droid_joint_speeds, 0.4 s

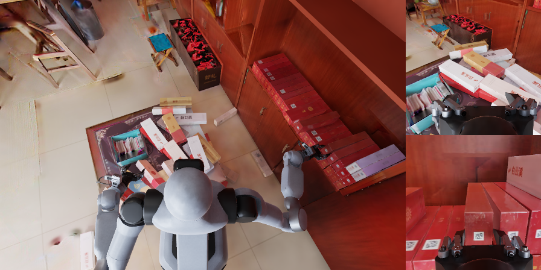R joints -70 41 42 79 63 -1 52, 388 -847 138, 28 -93 -24, -96 -29 1, 53. L joints 121 -70 -70 -136 -28 30 28, 298 322 130, 78 -24 -58, -28 -96 2, 90. Camera -168 -24 1360, 48 -3 -88, -2 -100 2

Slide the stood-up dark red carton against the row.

[-0.15, 0.10, 0.01, 0.34, -0.05, 0.00, 0.24, 0.31, 0.00, 0.00, 0.00, 0.00, 0.00, 0.00, 0.00, 0.00]
